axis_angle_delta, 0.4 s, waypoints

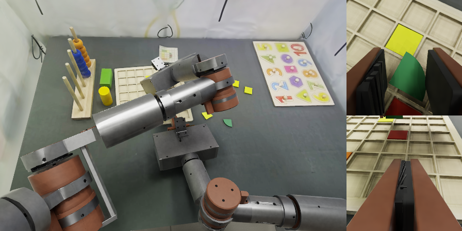R 470 91 28, 92 16 -37, 17 -99 0, 0. L 603 134 40, 49 33 -81, 56 -83 1, 24. Camera 205 163 564, 46 -12 -88, -8 -99 9

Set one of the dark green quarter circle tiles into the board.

right position: -0.1 -0.1 -0.3; rotation: -0.39 0.55 0.73 0.7
left position: -0.1 0.0 -0.4; rotation: 0.92 -0.16 -0.36 0.3; gripper: 1.9
